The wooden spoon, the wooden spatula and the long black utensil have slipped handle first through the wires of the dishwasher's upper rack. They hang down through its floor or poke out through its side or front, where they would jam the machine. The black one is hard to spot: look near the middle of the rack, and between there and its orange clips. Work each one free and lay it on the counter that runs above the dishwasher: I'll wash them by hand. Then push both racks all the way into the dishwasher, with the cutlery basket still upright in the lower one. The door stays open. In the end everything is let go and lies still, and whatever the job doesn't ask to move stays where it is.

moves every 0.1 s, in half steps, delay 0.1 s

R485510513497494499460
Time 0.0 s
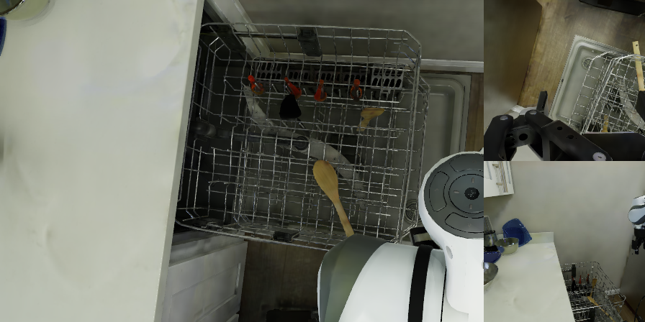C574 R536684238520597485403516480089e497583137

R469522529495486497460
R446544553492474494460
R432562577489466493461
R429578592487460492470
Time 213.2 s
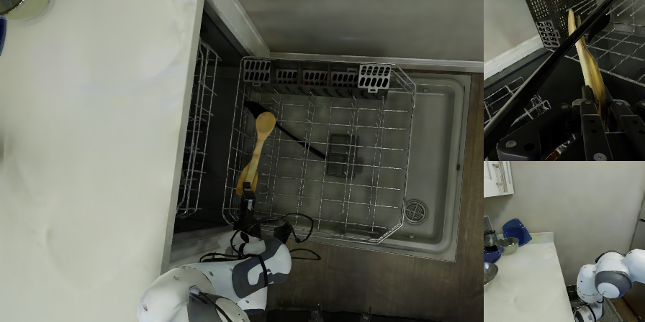C574 R421812265486549586464579450012e437663193

R506518494497506505490
R504518492
R503512495
R501508497
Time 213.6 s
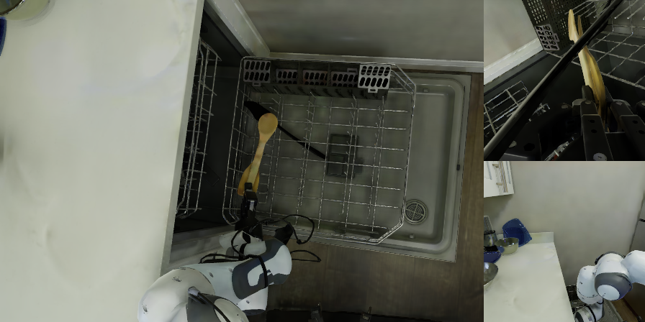C574 R421814265487549586462578450012e436664193

hold
hold
hold
hold
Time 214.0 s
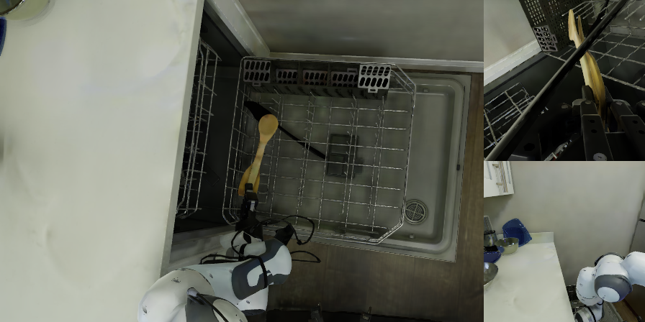C574 R421815265487549586461577450012e436665192

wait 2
R496498501498498507490
R491498505498496513490
R484500509496494520490
R481502512493494523490
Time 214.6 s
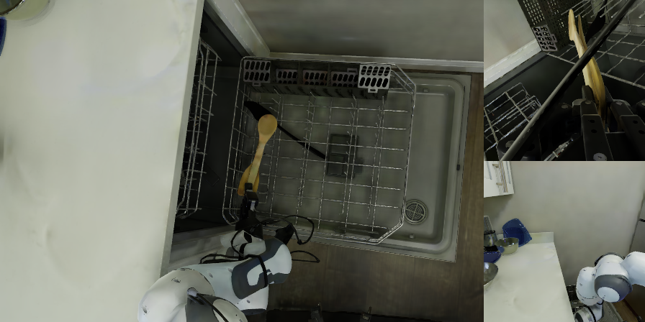C574 R421814265486549586458576449012e436665192

R482508516491496524490
R485514518491496524490e506514506
R486516515492498520490e500518500
R485520511493498517490
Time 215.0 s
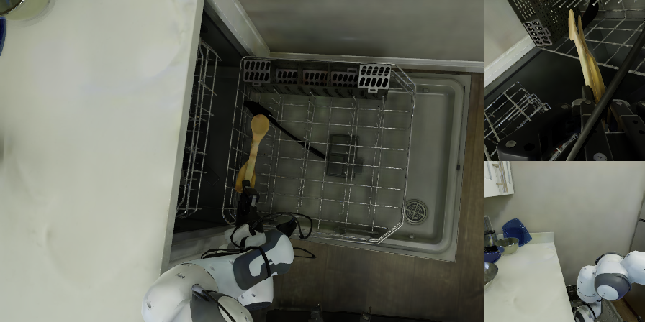C574 R419815267480550584451569447012e437666194

R483524506494496514490
R480524504494496513490
R484526503495496512490e492528490
R489520504496496508490e492524490
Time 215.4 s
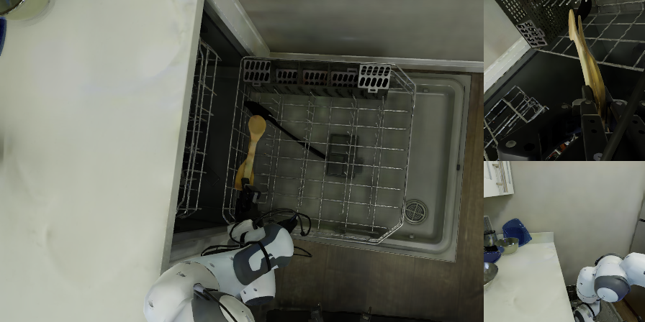C574 R418817268477551583445564445012e437668194

R490514503497494505490
R489510499499494503490
R489508499499494503490
R491506499
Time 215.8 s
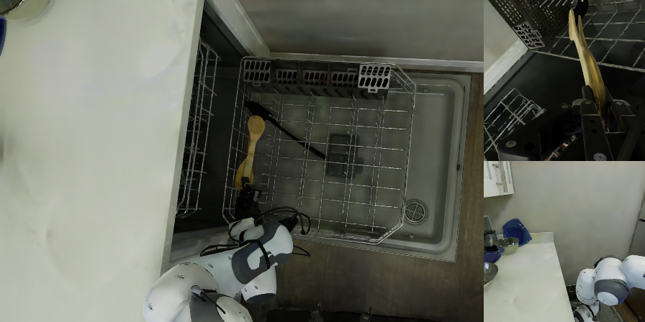C574 R418818269476551582444562445012e436670193

R493506498
R495506497
R497504497
hold
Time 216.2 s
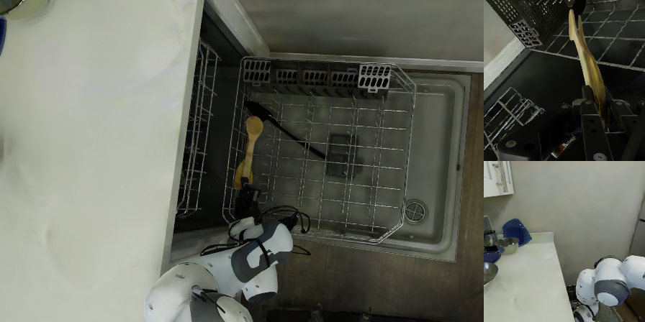C574 R417819269474552582444561444012e436670193

hold
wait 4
R501506502
R501514504499502503490
R502522506
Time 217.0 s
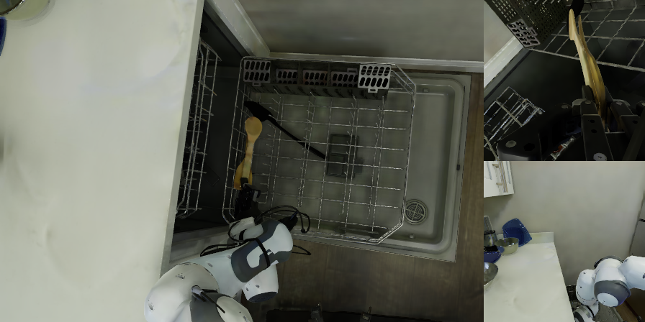C574 R416819269474552581445561443012e436670193

R504530505
R504532507e503534497
R504534507497502503490e504536499
R504532507
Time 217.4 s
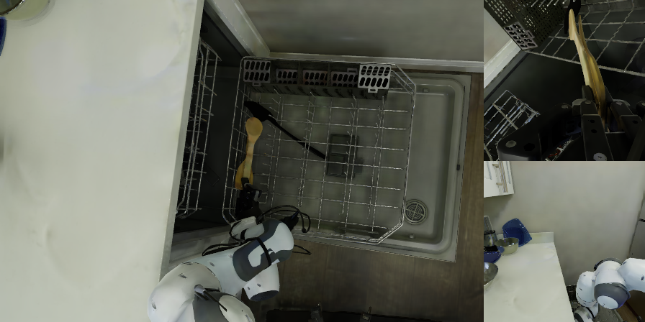C574 R417823269473552581444560443012e436674192

R502528506
R499524504499502503490
R499524504
R502524506
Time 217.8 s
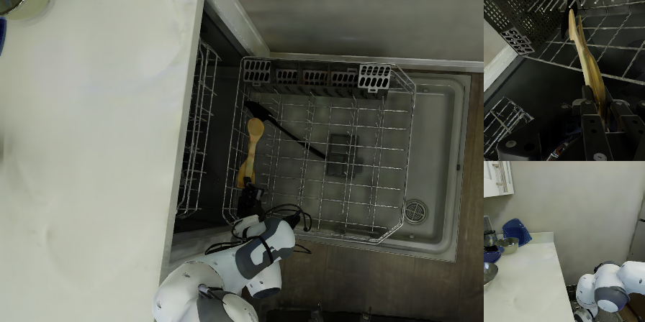C574 R417826270473552581443559443012e437678192

R504522505499502503490
R504518505
R504512505
R504508505
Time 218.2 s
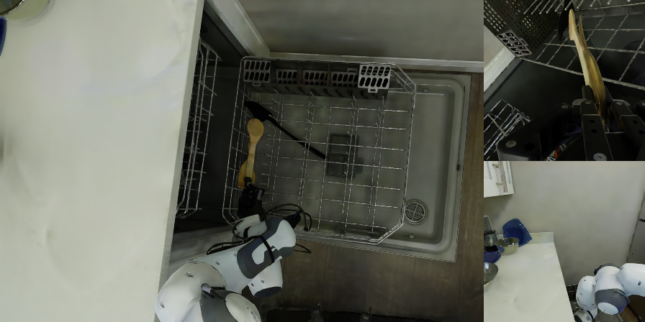C574 R417829270473552581442558443012e437680192

R504504505
R506504504
R506502504
R505502503
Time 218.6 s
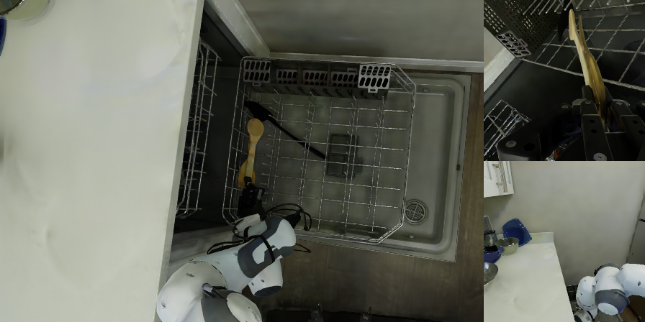C574 R417829270473552581442558443012e438681192

hold
hold
R497502497
R497502497
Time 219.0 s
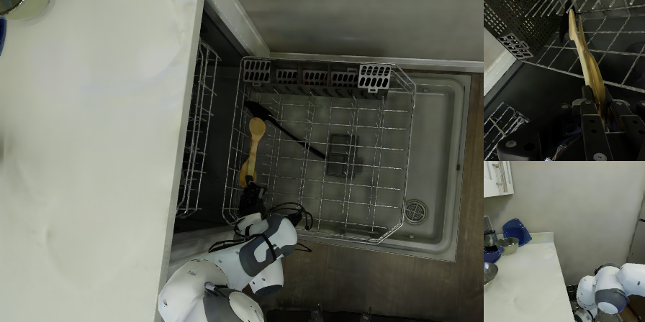C574 R418829271473552581441558443012e438681193

hold
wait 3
R501502504
R501506504
R502510506
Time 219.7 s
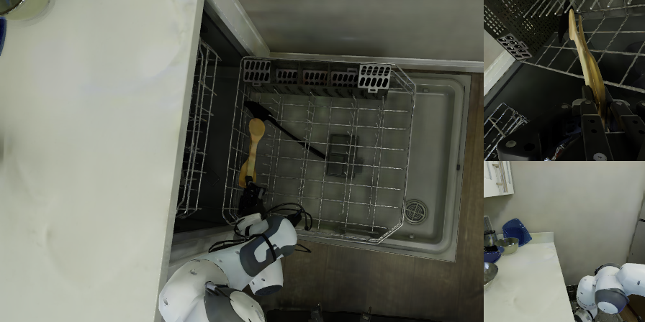C574 R417829270473552581441557443012e438681193

R504512505501502497490
R504514507
R504514507
R504514507
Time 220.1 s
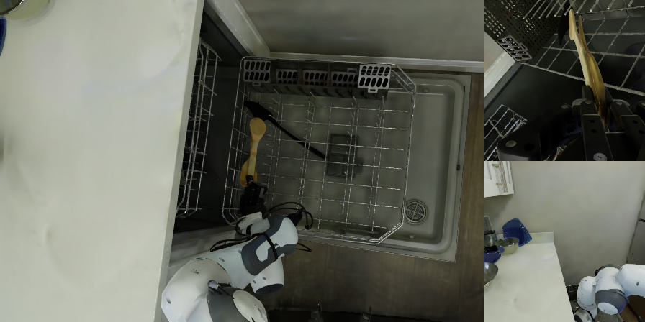C574 R418831271473552581441557443012e439683193

R505514509
R505514509503502497490
R503514510
R505514509
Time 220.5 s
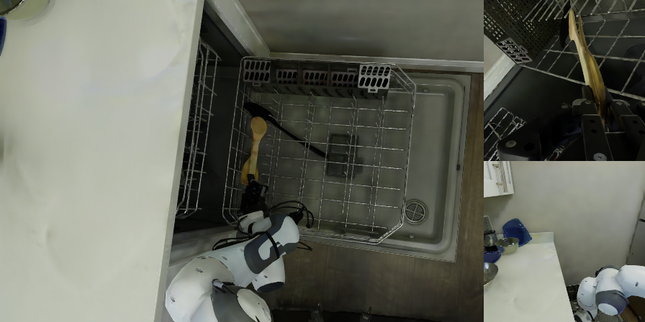C574 R418833272473552581440557444012e440685193

R505514509
R504512507
R502508506
R501504504
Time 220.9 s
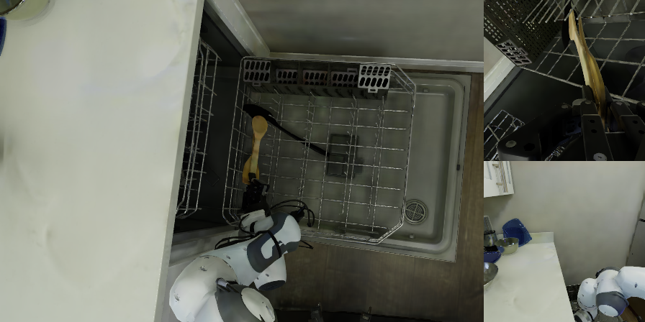C574 R419834273473551582440558444012e441687193

hold
hold
hold
hold
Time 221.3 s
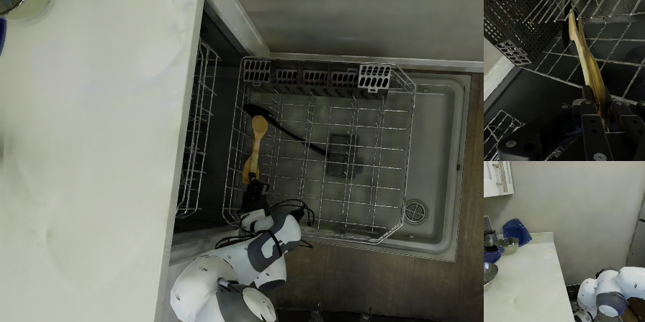C574 R419835273473551582441558444012e441687193

hold
hold
hold
hold
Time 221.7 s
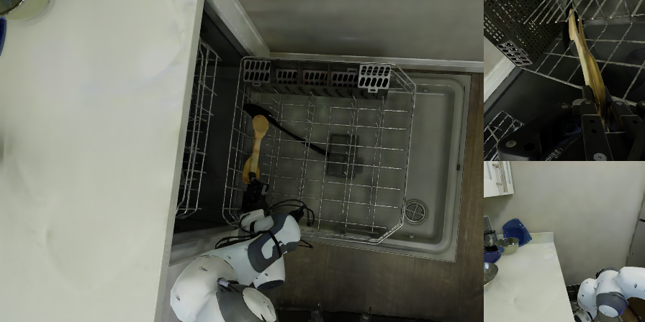C574 R419835273475551582441559445012e441688193

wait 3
R499500504
R501502508
R500504513500502500490
R501506516
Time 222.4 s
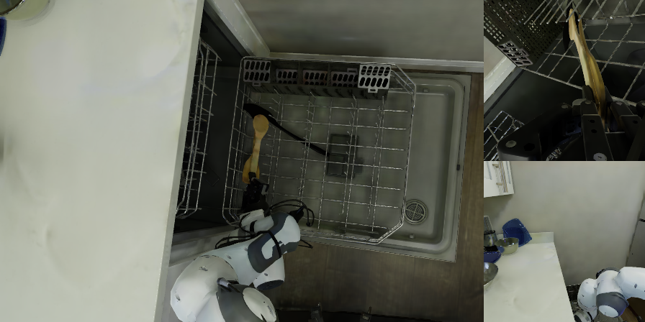C574 R419835274475551582441559445012e441688193

R504506520499504498490
R505506522
R505508523
R505508522500504500490
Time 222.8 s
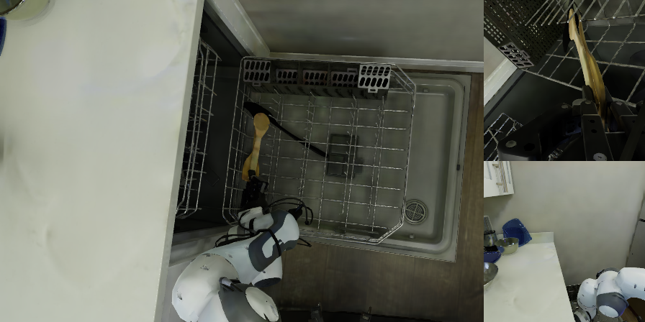C574 R418835276476552582440559446012e442689194

R507508521498502501490
R507508521
R505508522496500499490
R505506522
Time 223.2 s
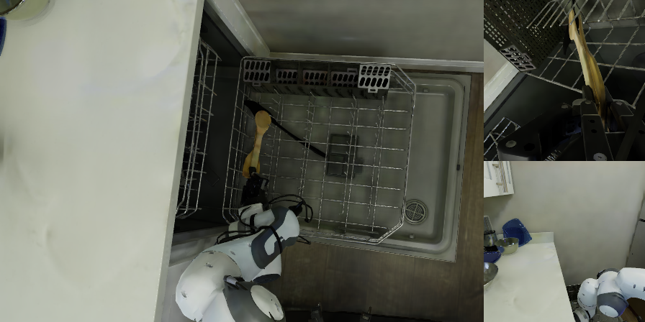C574 R419836278478552582439558446012e444690194

R505506522496500499490
R505506522
R505506522
R505506522496498501490
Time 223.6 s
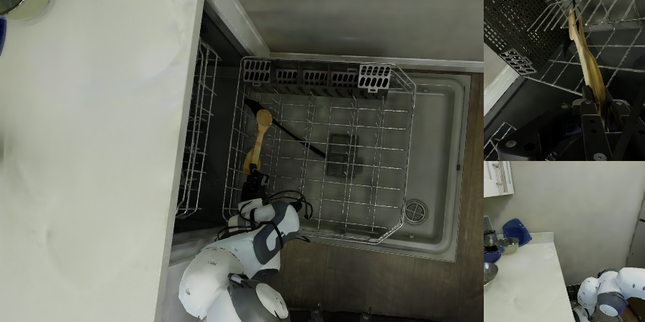C574 R419837280479554581439557446012e445691195

R505508522
R505506522496498501490e509516501
R503506516
R501504510
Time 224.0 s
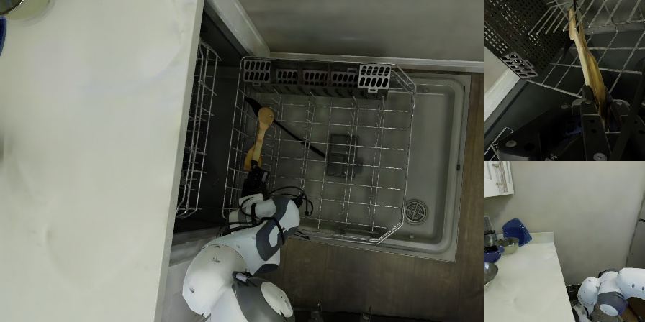C574 R420837283479555581438557445012e446692196

R500504506
R499502504
R499502504
R501500504
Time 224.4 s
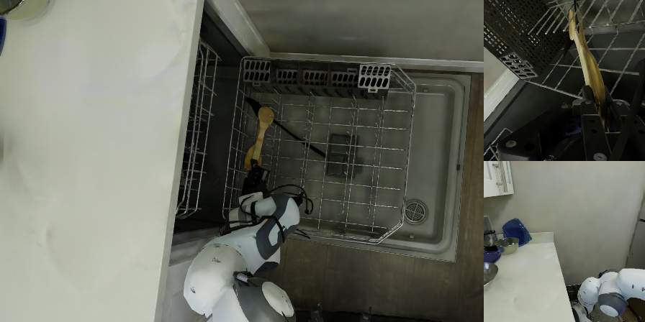C574 R420838283479555581439557445012e447693196

hold
hold
hold
hold
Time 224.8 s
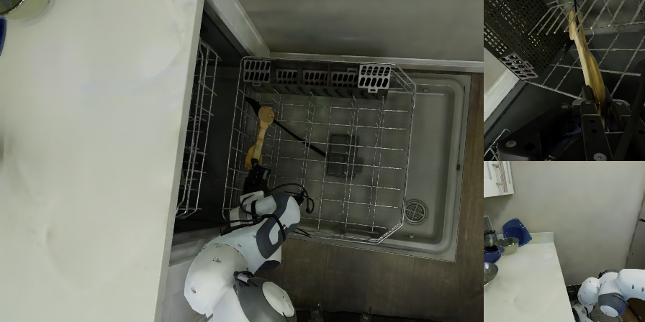C574 R420838284479556580439556445012e447694196

R496500499
R495500497
R497500497
hold
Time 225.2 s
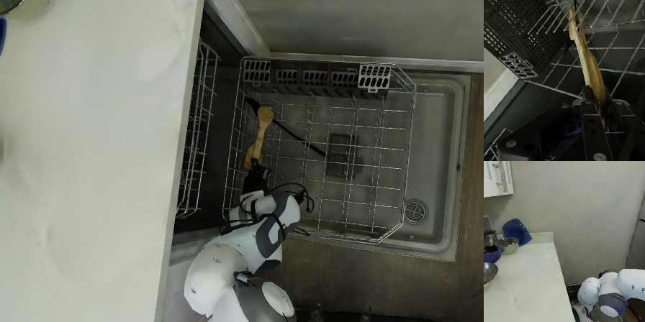C574 R420838284478555580438556444012e447694196

hold
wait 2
R503500503499498498490
R504502507
R506502511497496499490
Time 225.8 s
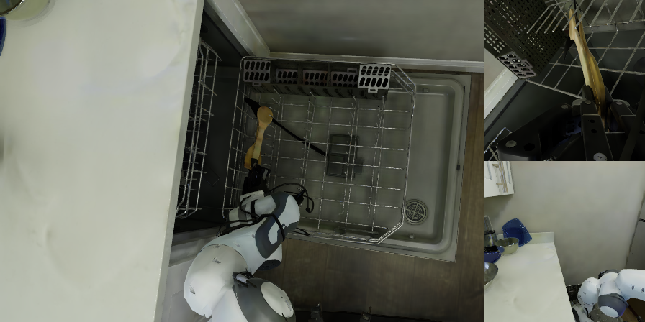C574 R420838284478556580439556444012e447694195

R506502513
R507504515
R507504517498498501490
R507506517
